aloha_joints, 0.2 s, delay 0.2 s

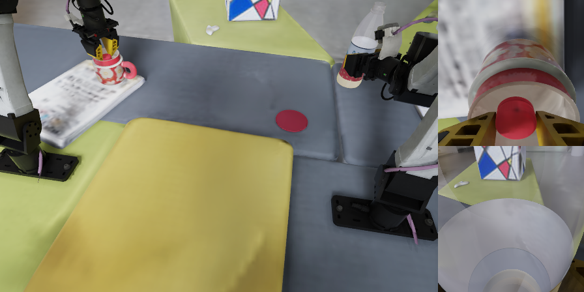R joints -10 97 32 51 -39 -8, 419 -370 139, 86 48 -18, 49 -87 -1, 66. L joints -8 109 91 -74 0 -71, 345 350 111, -3 0 -100, 89 -45 -3, 30. Camera -353 -117 558, 66 12 -74, 18 -98 0
[-0.144, 1.906, 1.587, -1.289, 0.004, -1.245, 0.32, -0.179, 1.684, 0.561, 0.882, -0.675, -0.138, 0.70]

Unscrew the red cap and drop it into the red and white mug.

[-0.144, 1.901, 1.577, -1.263, 0.001, -1.245, 0.48, -0.179, 1.684, 0.561, 0.882, -0.676, -0.138, 0.26]
